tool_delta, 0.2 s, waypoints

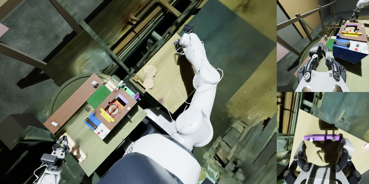R 364 1078 506, 14 92 37, 95 -1 -32, 107. L -425 832 -180, 23 9 97, 95 17 -25, 0. Camera 1132, 0 99 10, 100 0 0

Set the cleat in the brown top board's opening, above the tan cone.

R500499505500500500497 L500500500500500500500
